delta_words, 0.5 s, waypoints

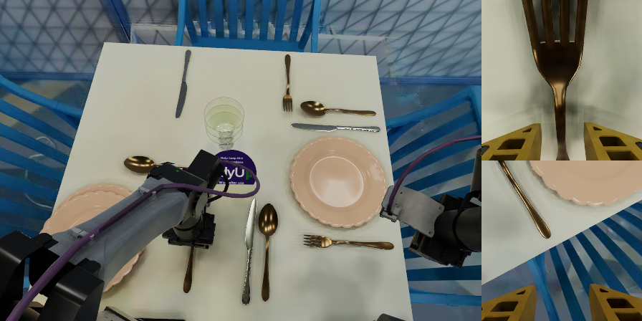R 316 537 92, 6 98 16, 47 -17 86, 34. L -101 675 96, -2 98 -17, 99 0 -12, 25. Camera 698, 0 92 38, 100 0 0

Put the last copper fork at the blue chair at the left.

R right 0 open 1 L right 0 tipaway 0 close 25
